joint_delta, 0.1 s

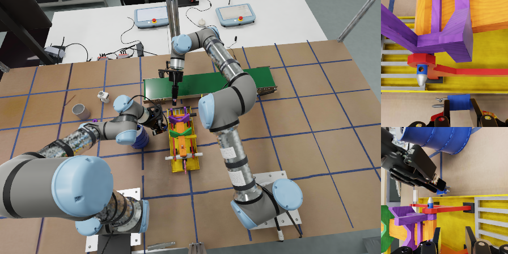R joints 106 -31 36 -44 -66 -80, 528 33 128, -79 18 -59, 60 2 -80, 32. L joints -95 -97 -131 -37 67 82, 412 106 80, 2 -42 -91, -100 -5 0, 27. Camera -36 -11 1019, 42 -3 -91, -11 -99 -2

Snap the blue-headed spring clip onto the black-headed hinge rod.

R500500500500500500499 L515533509452498515473
